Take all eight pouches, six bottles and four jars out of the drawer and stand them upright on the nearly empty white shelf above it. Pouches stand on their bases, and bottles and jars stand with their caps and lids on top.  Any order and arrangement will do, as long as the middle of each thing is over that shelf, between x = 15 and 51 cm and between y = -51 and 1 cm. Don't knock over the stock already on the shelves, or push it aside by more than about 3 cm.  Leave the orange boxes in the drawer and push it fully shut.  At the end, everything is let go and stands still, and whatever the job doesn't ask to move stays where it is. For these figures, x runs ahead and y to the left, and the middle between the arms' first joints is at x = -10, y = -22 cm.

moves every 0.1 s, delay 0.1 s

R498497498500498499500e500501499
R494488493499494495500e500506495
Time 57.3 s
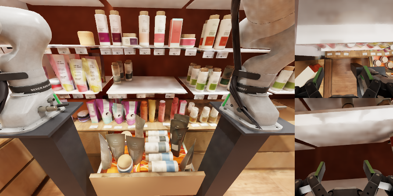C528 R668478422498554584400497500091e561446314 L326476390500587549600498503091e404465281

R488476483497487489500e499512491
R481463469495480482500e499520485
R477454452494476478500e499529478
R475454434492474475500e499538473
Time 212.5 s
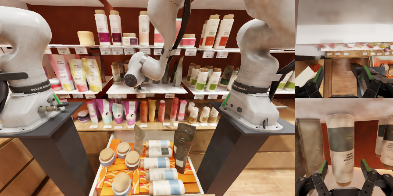C528 R496548455519510598402499519081e546445357 L326476390500587549600498503091e404465281

R495484452
R495485450
R495486450
R496487450
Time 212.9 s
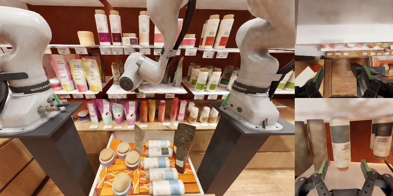C528 R493547441519510598402498519081e547444352 L326476390500587549600498503091e404465281

R498488461501500497500
R497488461501500497500
R497489460
R495489455
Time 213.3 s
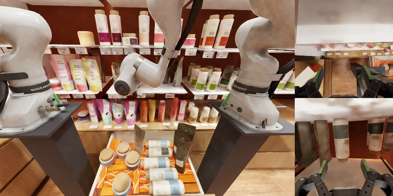C528 R491547429518509598402498519081e548444347 L326476390500587549600498503091e404465281

R496489462
R495490461501500497487
R495492460501500497487
R495494455501500498488
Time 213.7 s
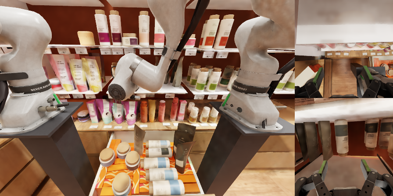C528 R489547417518510598402498518069e548444343 L326476390500587549600498503091e404465281

R496494463
R496503464501498498500
R497512466501496498500
R498520464501494498500
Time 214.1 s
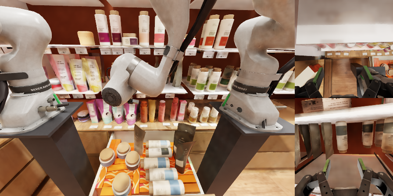C528 R487548406516512598401498516068e549445339 L326476390500587549600498503091e404465281

R499517472502495498500
R501524474502493500500
R501530477501492501500
R501536476500489502500
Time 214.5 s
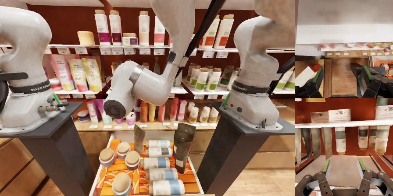C528 R487555397510513599401500510068e548448335 L326476390500587549600498503091e404465281

R500530481501490502500
R501530481501488502500
R500531480501487502500
R500535478500485502500
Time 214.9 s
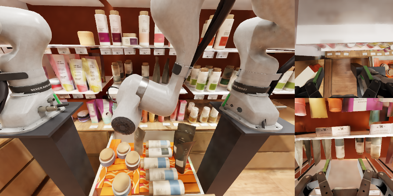C528 R488566390503515599400498503068e547453331 L326476390500587549600498503091e404465281

R500528482501487502500
R502528481501486502500
R502530479501485502500
R503534476500484502500
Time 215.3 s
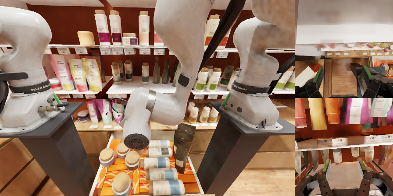C528 R489576384493517598400497493068e546457327 L326476390500587549600498503091e404465281

R503527481501487502500
R504528480501486502500
R503529478500486502500
R504533475499484502500
